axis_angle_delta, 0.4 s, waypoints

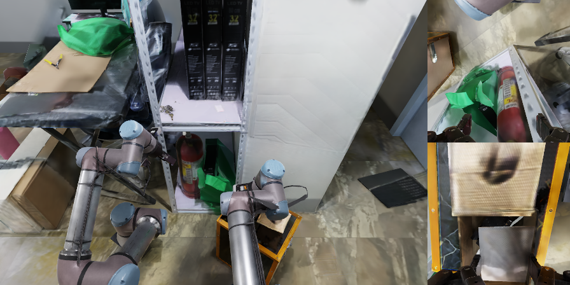R 316 -168 497, -2 24 -97, -100 -7 0, 65. L 258 239 600, 44 0 -90, 0 100 0, 87. Camera -258 -392 1472, 59 41 -70, 58 -82 0

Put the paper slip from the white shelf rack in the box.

right position: -0.5 0.6 -0.3; rotation: -0.96 0.10 0.25 0.2; gripper: 5.7
left gripper: 8.8
